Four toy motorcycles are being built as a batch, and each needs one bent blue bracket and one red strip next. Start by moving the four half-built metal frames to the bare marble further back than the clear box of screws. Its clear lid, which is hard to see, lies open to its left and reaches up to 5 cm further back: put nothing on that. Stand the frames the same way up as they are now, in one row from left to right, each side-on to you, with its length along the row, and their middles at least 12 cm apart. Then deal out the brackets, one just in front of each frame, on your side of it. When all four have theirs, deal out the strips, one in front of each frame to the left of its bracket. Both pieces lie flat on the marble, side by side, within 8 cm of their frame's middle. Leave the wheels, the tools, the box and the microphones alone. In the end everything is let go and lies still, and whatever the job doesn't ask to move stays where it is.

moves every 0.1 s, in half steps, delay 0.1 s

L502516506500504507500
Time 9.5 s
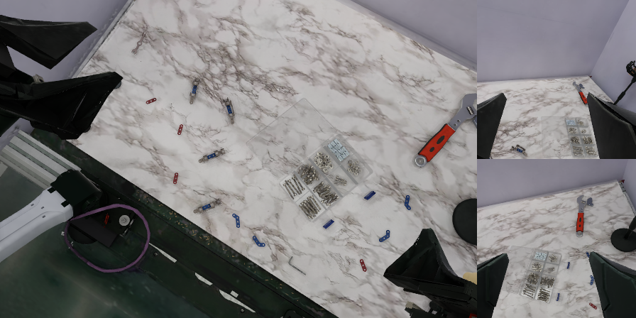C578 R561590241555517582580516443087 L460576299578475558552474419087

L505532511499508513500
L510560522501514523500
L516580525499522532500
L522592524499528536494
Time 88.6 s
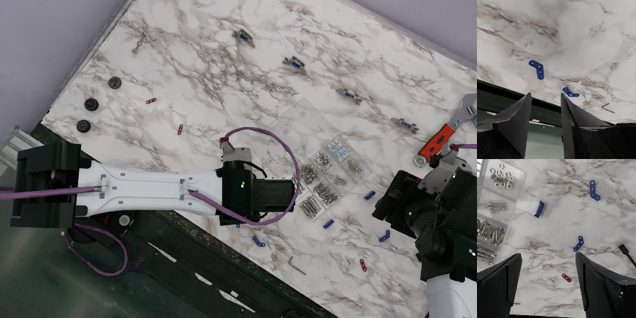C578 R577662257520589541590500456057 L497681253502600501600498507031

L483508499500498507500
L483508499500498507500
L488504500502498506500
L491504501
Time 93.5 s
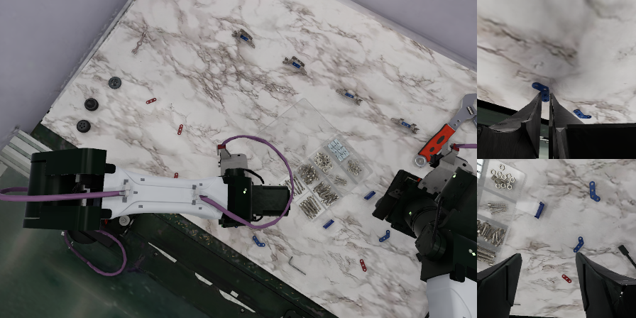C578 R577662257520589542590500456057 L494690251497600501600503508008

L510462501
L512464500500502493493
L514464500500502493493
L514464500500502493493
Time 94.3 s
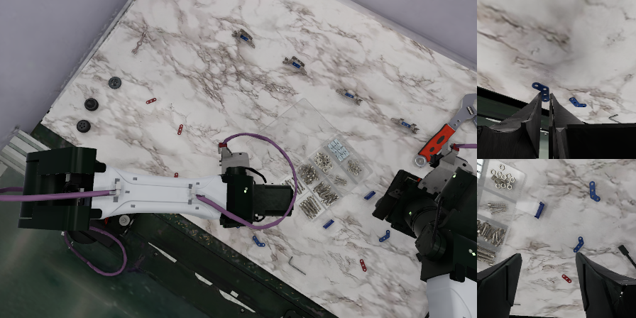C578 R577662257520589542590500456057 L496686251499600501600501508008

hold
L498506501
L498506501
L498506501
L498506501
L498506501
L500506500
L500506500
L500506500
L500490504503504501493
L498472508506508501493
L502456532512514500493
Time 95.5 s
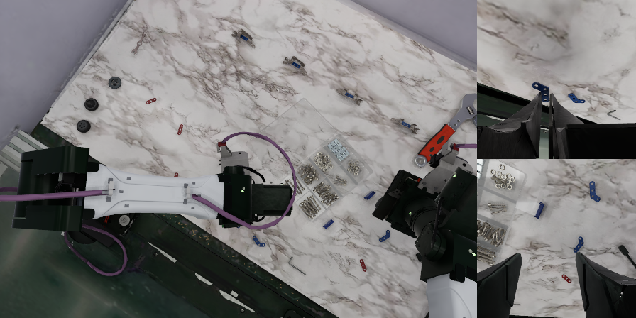C578 R577662257520589542590500456057 L496685251500600501600500508008

L503442553515518498493
L505446575514520496493
L500454593514518496492
L499466603514518496493
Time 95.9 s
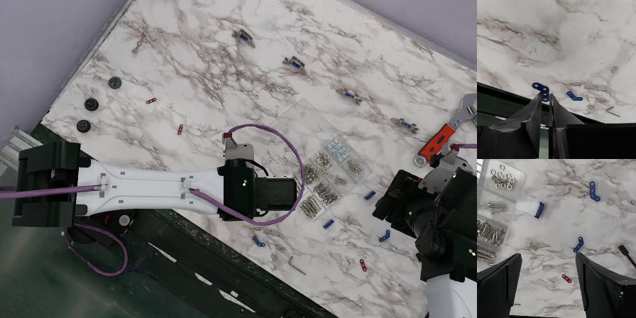C578 R577662257520589542590500456058 L497680257500600506600500501008

L499474603514520496493
L504476599514522496493
L509478599515524493493
L512478601515524493493
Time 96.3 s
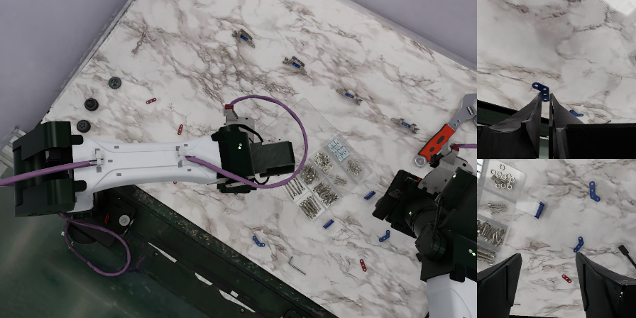C578 R577662257520589542590500456058 L495678274501599512600500494008

L512484601515524493493
L516486604516522492493
L517490605516522492493
L517494605516522492493
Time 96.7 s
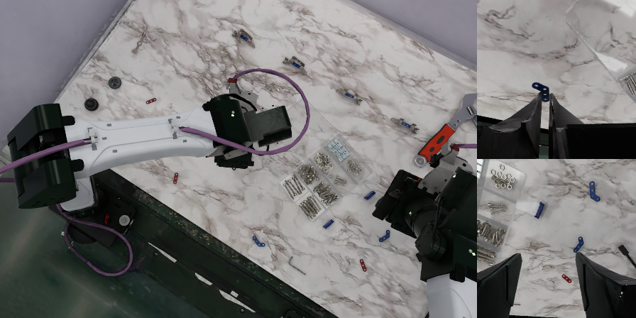C578 R577662257520589542590500456058 L495676287504598517599499486008

L518496607515522493493
L521498607516522495493
L521498607517522494493
L521496607517522494493
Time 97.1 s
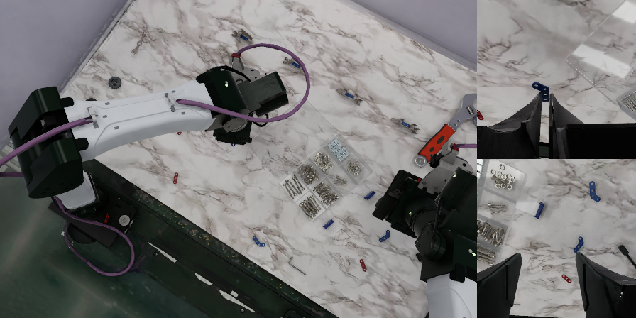C578 R577662257520589542590500456058 L495676300506598521598499479008

L520496609516522492493
L522494612516522492493
L521494615518522491493
L522494612517522494493
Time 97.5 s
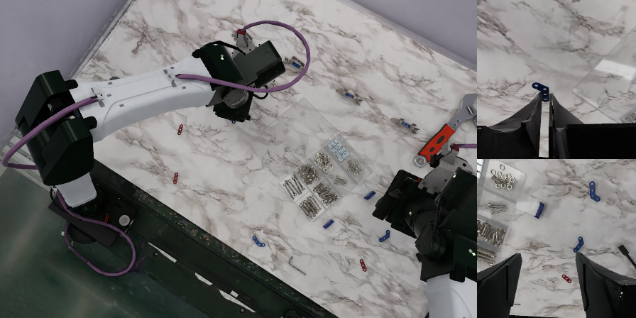C578 R577662257520589542590500456058 L496676314509596526596499471008

L522494612519522493493
L522494612518522491493
L520494613518520491493
L521494615518520491493
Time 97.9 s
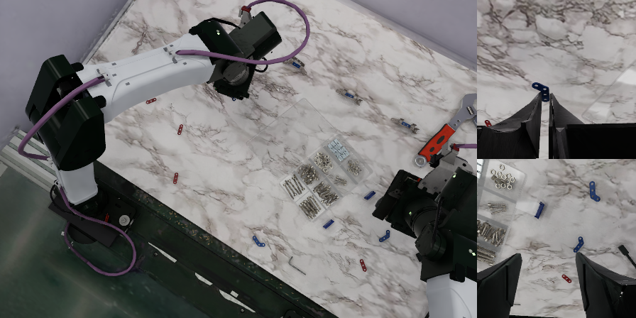C578 R577662257520589542590500456058 L496676328512594531593500464008

L524492615518520491493
L524496613517522489492
L523500606515522490493
L523500580512518490493
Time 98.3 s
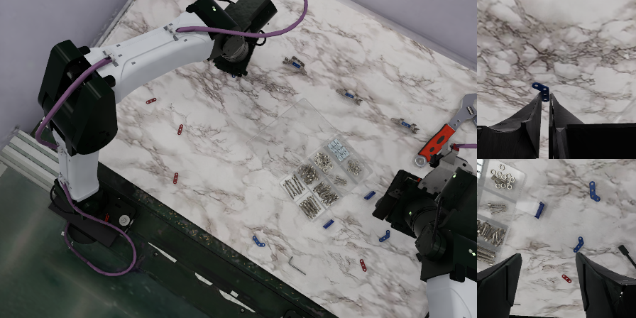C578 R577662257520589542590500456058 L496677343515592536590502457008

L523510566510516489493
L524518556510514489493
L526522555509514487493
L524518553509510487492
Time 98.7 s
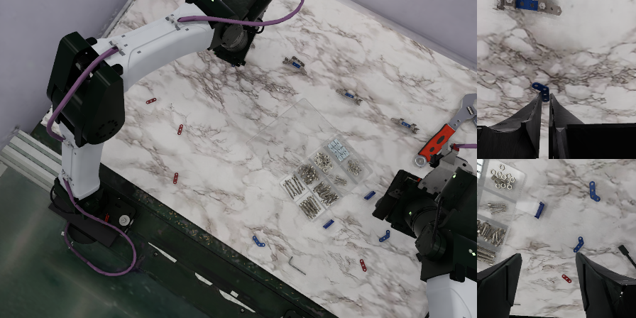C578 R577662257520589542590500456058 L497680350517591537588503452008

L524514544509508487493
L524510537507506488493
L524510530507506488492
L522514526505504490493
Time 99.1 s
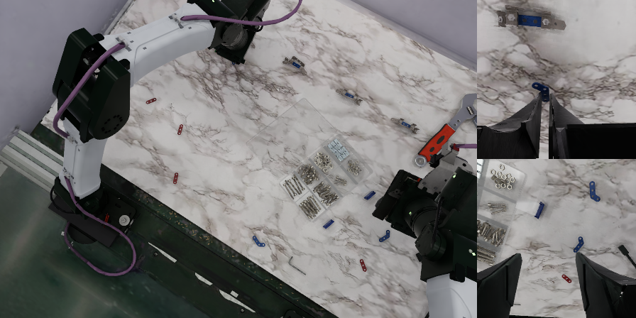C578 R577662257520589542590500456058 L497683353518591538587503450008

L518516524505504490493
L516520521504502491492
L514526517502502492493
L511524517500502493493
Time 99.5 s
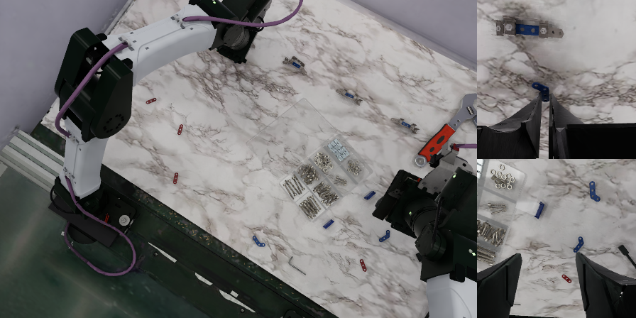C578 R577662257520589542590500456058 L498684354520590540586503450008

L510522515500502493492
L509516513500502493492
L509510513502502492493
L509510513500502493492
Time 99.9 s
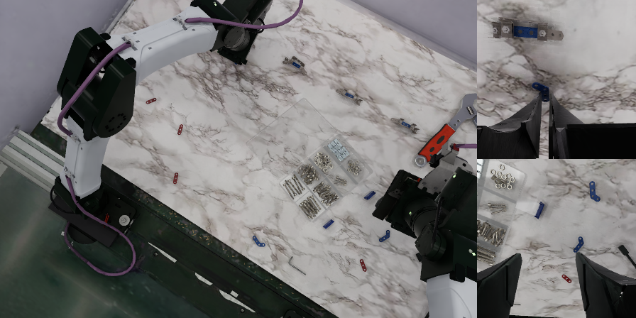C578 R577662257520589542590500456058 L498686354520590540586503450008

L509508513500502493493
L509506513500502493492
L506504510
L506502506
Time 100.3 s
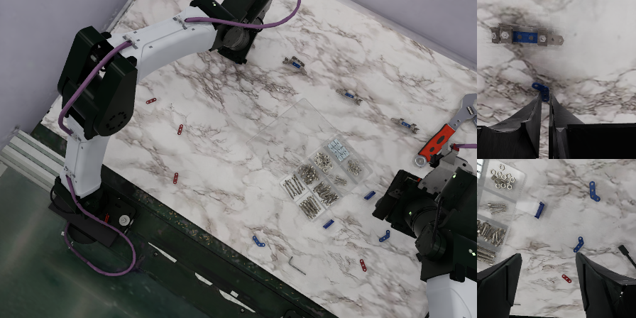C578 R577662257520589542590500456058 L499687356522589539586501449008

L504500502
hold
hold
hold
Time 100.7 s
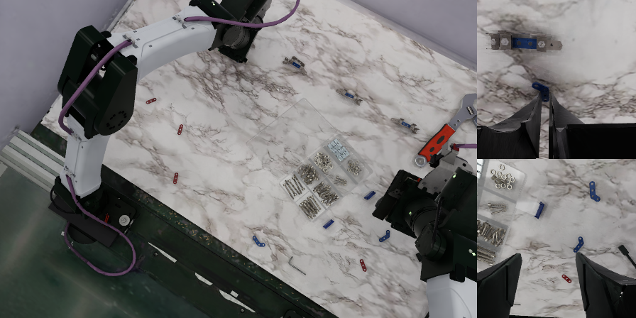C578 R577662257520589542590500456058 L500687356524589539586500449008

hold
L499500498501500502522
L499500498501500502522
L499500498501500502520
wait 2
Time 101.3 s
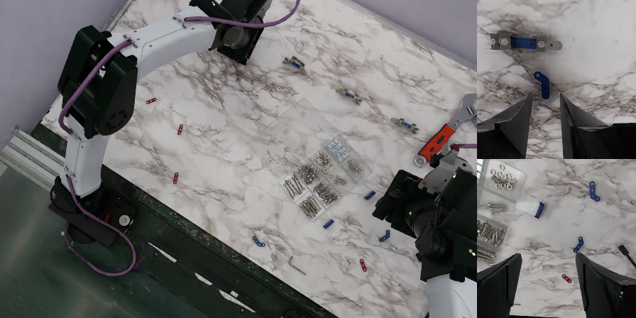C578 R577662257520589542590500456058 L500687356524589539586500449029

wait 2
R483502496497494499500 L499482498
R468504494494488502500 L499466498
R442510487488478500496 L494440494500504500500
R419514481486470500500 L491412489500508500500
R405516473482464497494 L482396479503512498500
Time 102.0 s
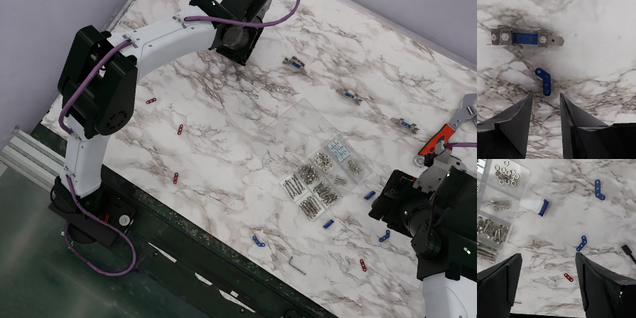C578 R573663257517590540592500460056 L498687355522590538586501448029

R404510469482462497500 L471382466504514495500
R411506469482464495495 L460388452505514492500
R415508467480464494500 L447410439503514493500
R415512464479464492495 L440440432500512496500
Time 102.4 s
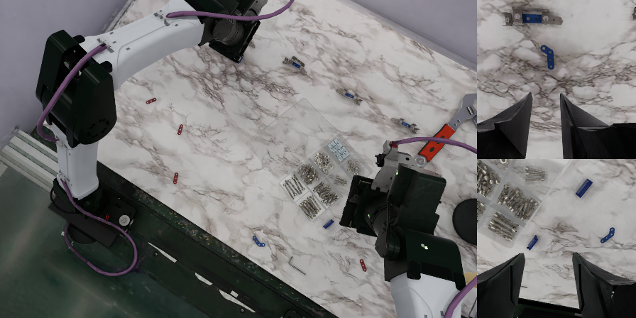C578 R556666254508593536598499481049 L493673350525589539582502443029

R417514463479464492500 L438458433498512497500
R419514462479466492495 L443460437500512496500
R420514461479466492500 L446456442502512492500
R420516461477468493495 L448450445504512491500
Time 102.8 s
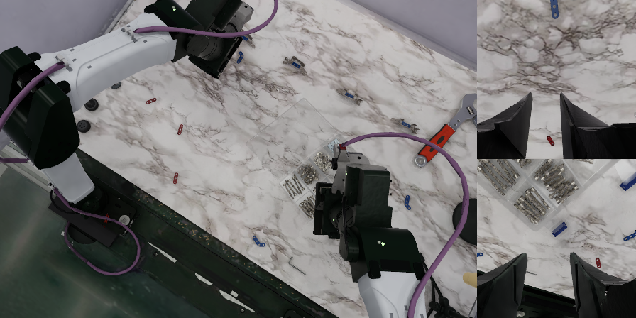C578 R544667252504595530600497498044 L484672339524591535579503439029

R420518461477468493500 L449450447504512488500
R421520462477468493495 L451452446505512490500
R422518467477470493500 L449460442504512491500
R420514471480472494495 L455464448502512492500
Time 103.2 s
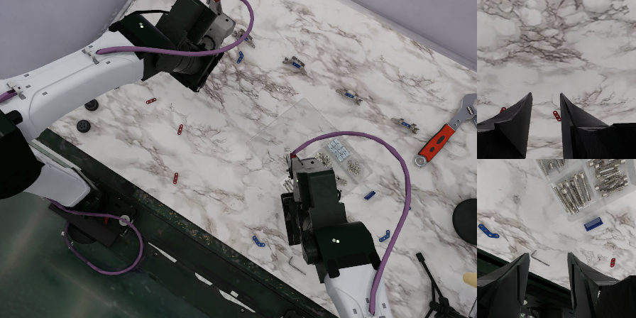C578 R530670247500598522598496518039 L474667330526590535576503435029

R418510476481472493500 L461470454500510493500
R416508480484472494495 L474476471498506494500
R423508483485474495500 L485486481498504497500
R445504485488484496500 L492490488
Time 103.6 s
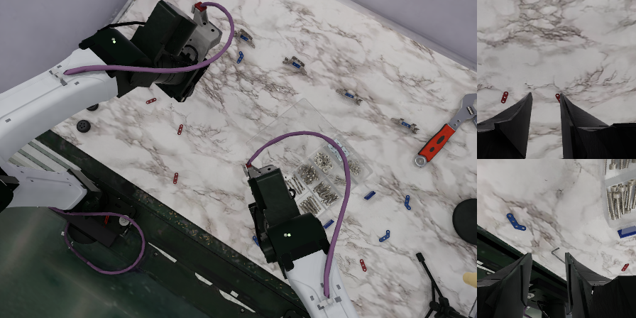C578 R517674244499599512593496536034 L469664325530589535573503432029

R458510486488484496500 L495492489
R466512488489484498500 L495492489
R465514489487482499500 L495492489
R466514491488480500500 L495492492
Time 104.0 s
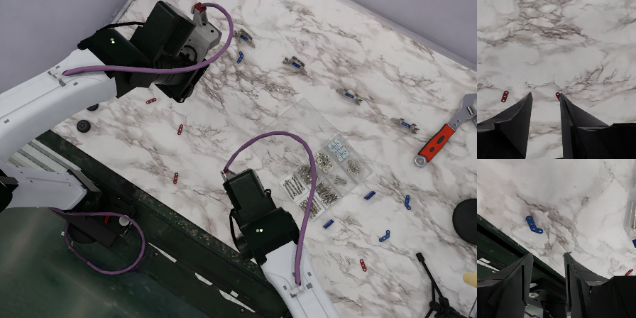C578 R511677242500600507590497543033 L469664325530589535573502432029

R471506495491482501500 L497492495
R476504496493482500500 L498494497
R481506500496484500500
R485508498494482499500
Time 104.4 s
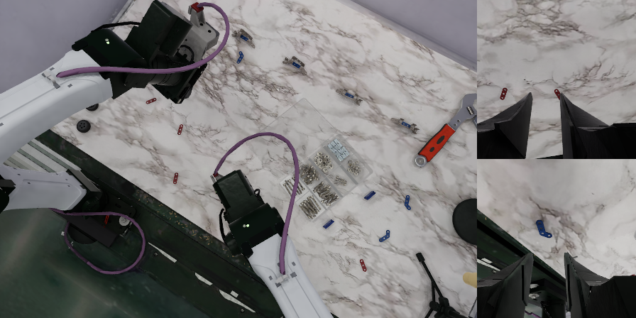C578 R508680241501600503587498549033 L468663324531589534573501431029

R486510500494482502500
R484512501494482502500
R485508502496484500500
R487502501498488501500
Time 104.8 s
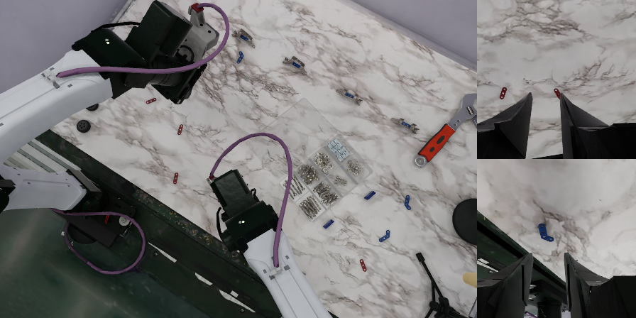C578 R508682240501600499585500553033 L468663323531589534573501431029

R488496503501490502500
R488494503501492502500
R488494503501492502500
R489492502500494500500
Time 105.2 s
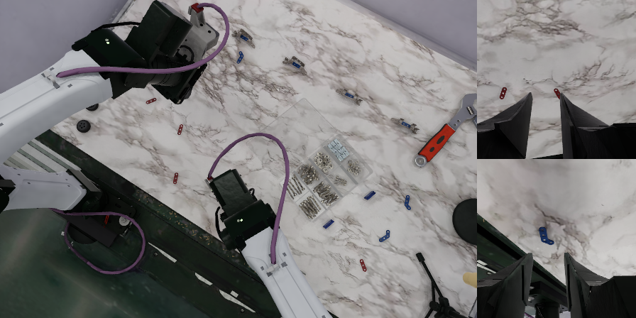C578 R507683241501600499584500555033 L468663323531589534573501431029

R489492502
R494494502
R500498496
R505502492
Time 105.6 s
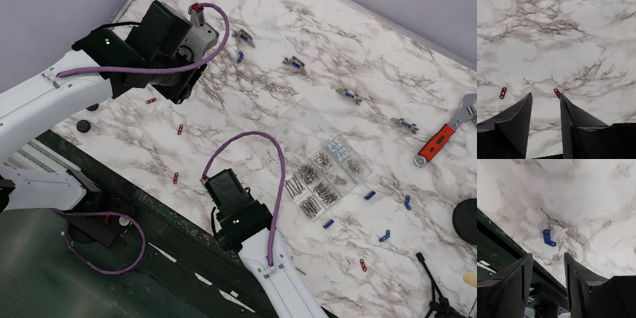C578 R505682242500600501582500557033 L468663323531589534573501431029

R505502492
R504502495
hold
hold
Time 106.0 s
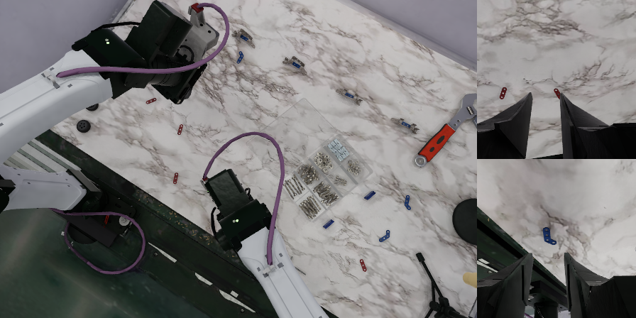C578 R506682241501600499582500557033 L468663323531589534573501431029

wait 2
R499514498
R501526497
R501526497
R500532496
R501534494
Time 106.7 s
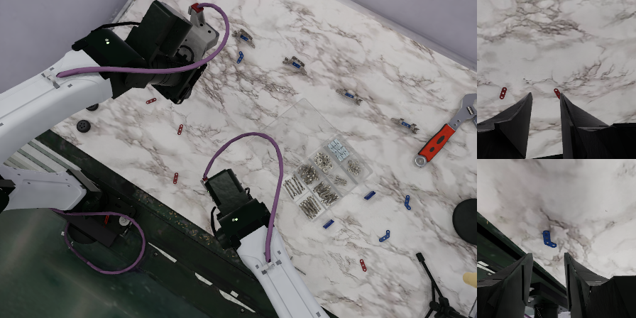C578 R506684241501600499582500557033 L468663323531589534573501431029

R501536494
R501530494
R501528497
R501526497
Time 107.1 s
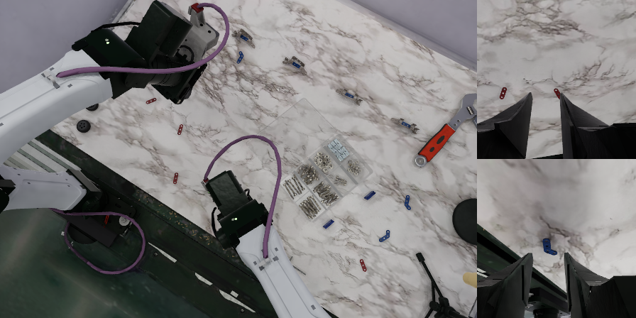C578 R506687241501600499582500557033 L468663323531589534573501431029

R501524494
R503526493
R501528494
R501524494
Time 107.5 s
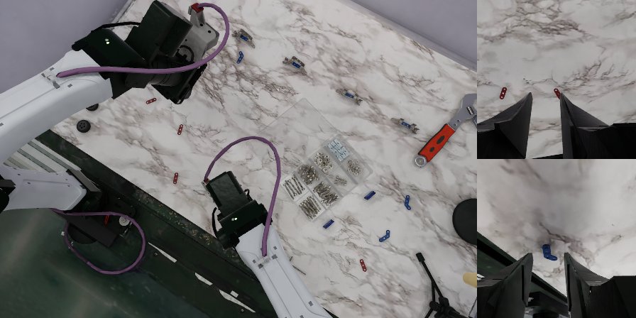C578 R506689241501600499582500557033 L468663323531589534573501431029

R501520494
R503514493
R501512494
R501512494
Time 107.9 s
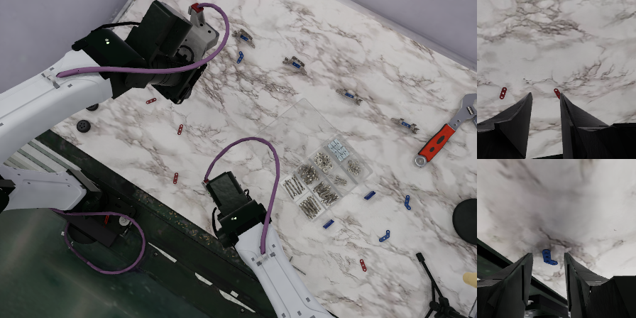C578 R506690241501600499582500557033 L468663323531589534573501431029

R503512493
R503512493
R501512494
R501512494
R503512493
R501512494
R501512494
R501512494
R501512494498502501467
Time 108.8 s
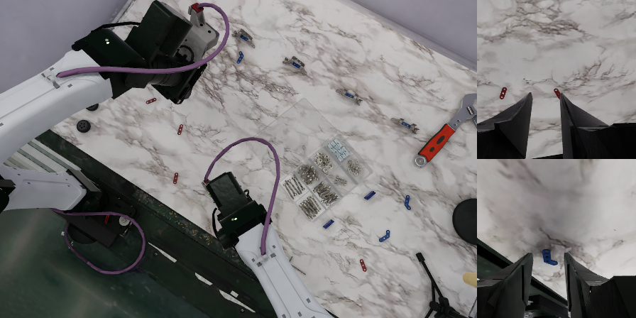C578 R506690241501600499582500557033 L468663323531589534573501431029

R501512494498502501467
R500512493498502501480
R500512493498502501492
R500512493498502504492
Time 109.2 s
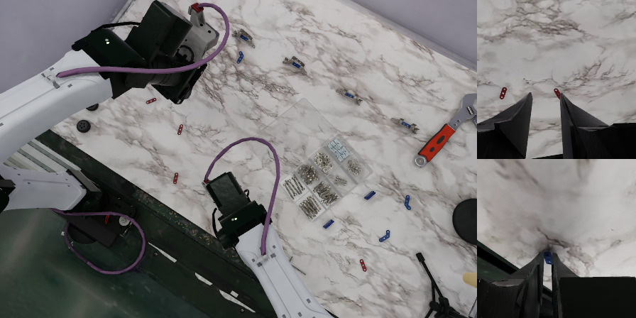C578 R506690241502600500582499557008 L468663323531589534573501431029

R500512493498502504492
R500498493
R500484493
R499470491
R499456491
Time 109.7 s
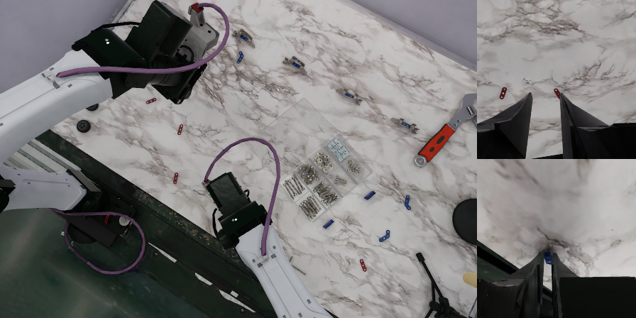C578 R506690241501600500582499557008 L468663323531589534573501431029

R500458493
R500458500
R498462508
R496466512506502501492
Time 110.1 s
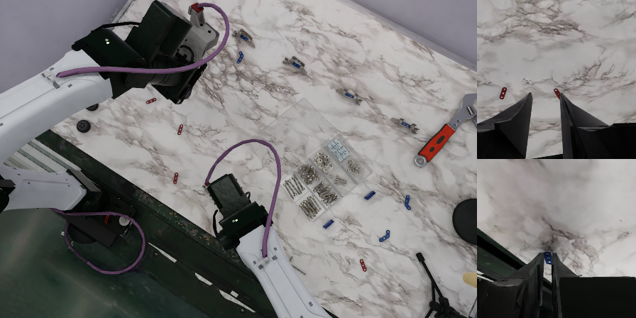C578 R506689239501600496582501557008 L468663323531589534573501431029

R495468515507502503492
R495468515507502503492
R497472514507502503492
R498480508
